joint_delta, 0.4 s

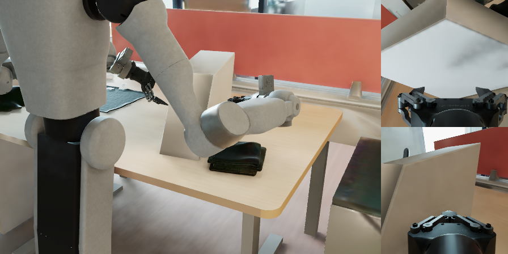R joints -70 50 32 84 30 -4 -62, 491 -249 149, 55 80 -23, 81 -58 -9, 0. L joints 56 -54 5 -114 18 24 38, 469 -26 145, 52 -66 -54, -80 -14 -59, 102. Camera -725 -808 594, 80 47 -38, 50 -86 -1

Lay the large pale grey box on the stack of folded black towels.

R519506488479500506489500 L477489516517509493511500
